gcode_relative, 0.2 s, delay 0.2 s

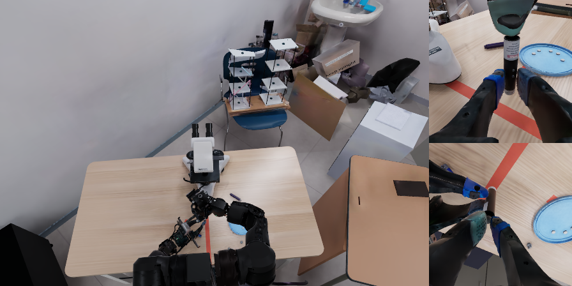R 270 5 131, 0 0 -100, 54 -84 0, 8. L 263 11 80, 54 -84 0, -84 -54 0, 12. Camera -114 -37 1285, 56 -3 -83, -9 -100 -2

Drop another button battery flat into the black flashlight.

T1 G91 G1 X0.0 Y0.0 Z0.0 A-0.1 B0.3 C-0.3 S22.5
T2 G91 G1 X0.0 Y0.0 Z0.0 A0.0 B0.0 C0.0 S0.0
